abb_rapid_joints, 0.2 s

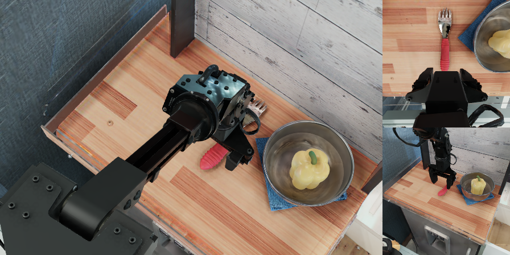R joints 7 12 24 2 53 6, 299 39 66, -3 1 -100, -1 -100 -1, 50. Camera 72 -102 771, 30 24 -92, 62 -78 0
MoveAbsJ [6.7,11.7,23.7,2.1,52.8,5.9], vmax, fine, tool0;
g_MoveTo 50.0;

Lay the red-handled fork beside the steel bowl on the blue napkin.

MoveAbsJ [8.0,3.6,27.2,2.0,55.9,7.3], vmax, fine, tool0;
g_MoveTo 51.4;
